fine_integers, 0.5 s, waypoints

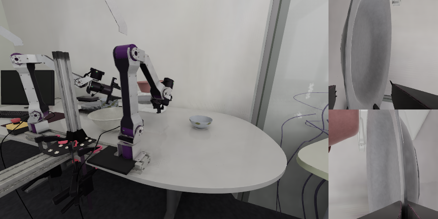R 378 -200 175, 61 74 -28, -19 -20 -96, 3. L 318 -31 213, 77 -54 -35, 29 -20 94, 39. Camera -372 -583 348, 90 36 -27, 37 -93 0
37762,-20000,17488,-17613,6499,-4692,337,31837,-3115,21303,17604,9164,6342,3916

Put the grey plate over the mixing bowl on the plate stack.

37778,-19995,17412,-17603,6520,-4714,0,34358,-5126,18903,17551,9139,6365,3970
